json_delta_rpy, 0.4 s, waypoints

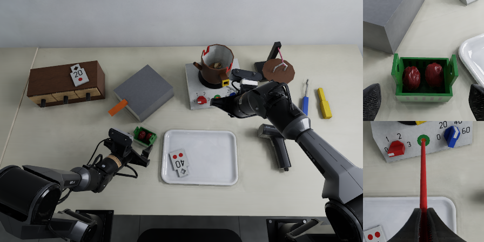R 343 -118 191, 34 17 -93, -4 -98 -19, 7. L 274 186 57, 71 -34 -61, -42 -91 1, 91. Camera 0 -1 855, 41 5 -91, 5 -100 -3

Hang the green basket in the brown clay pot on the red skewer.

{"right": {"position": {"x": 0.0, "y": 0.4, "z": 0.3}, "grip": 0.00}, "left": {"position": {"x": 31.5, "y": -13.8, "z": -42.4}, "rotation": {"roll": 0.0, "pitch": -0.5, "yaw": -0.1}, "grip": 0.94}}
